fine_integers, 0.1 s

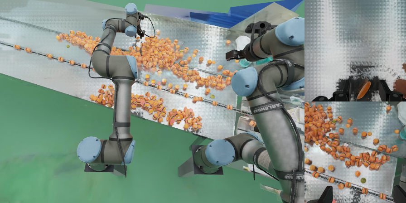R 372 -367 416, 49 0 -87, 1 -100 1, 88. L 945 142 28, 29 -9 -95, -30 -95 0, 44. Camera -163 15 999, 47 0 -88, 2 -100 1
37157,-36679,41634,30322,189,7923,8759,94534,14242,2759,30219,-4616,4651,4355

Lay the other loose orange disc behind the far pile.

37157,-36678,41637,30322,188,7923,8760,94517,14223,5549,30220,-4608,4670,4424
